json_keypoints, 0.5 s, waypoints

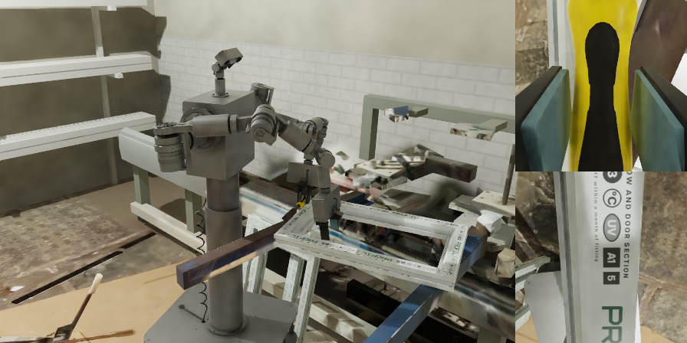R 505 -144 1069, 16 -1 -99, -12 -99 0, 82. L 340 83 1072, -2 -24 -97, -99 11 -1, 27. Base. Camera 826 -1623 1840, -35 87 -34, 93 38 0
{"right": {"points": [486.5, -142.6, 1187.9, 511.6, -93.9, 1069.6, 499.3, -194.9, 1069.1]}, "left": {"points": [342.0, 110.9, 1188.3, 316.1, 85.1, 1071.6, 362.9, 80.0, 1071.9]}, "base": [0.0, 0.0, 0.000]}

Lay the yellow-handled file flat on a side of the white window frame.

{"right": {"points": [486.4, -142.4, 1187.9, 511.6, -93.5, 1069.7, 499.2, -194.8, 1069.2]}, "left": {"points": [341.6, 111.0, 1163.6, 329.0, 83.9, 1046.9, 348.9, 81.7, 1047.0]}, "base": [0.1, 0.0, 0.000]}
